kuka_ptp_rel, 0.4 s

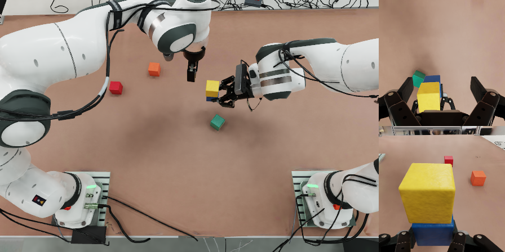R joints 23 15 18 -135 115 145 -150, 390 -65 147, 11 84 -54, 99 -13 0, 50. L joints -28 23 -25 -92 11 112 -136, 430 21 277, 2 1 -100, 99 -17 2, 88. Camera -59 21 1036, 33 3 -94, -1 -100 -3

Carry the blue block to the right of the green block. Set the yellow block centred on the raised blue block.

R: PTP_REL {A1 -7.02, A2 1.00, A3 -6.08, A4 -2.79, A5 -25.07, A6 -14.55, A7 -0.23}
R: GRIP(9.0)
L: PTP_REL {A1 2.54, A2 -3.79, A3 0.49, A4 -4.29, A5 -2.01, A6 1.07, A7 3.46}
L: GRIP(87.4)
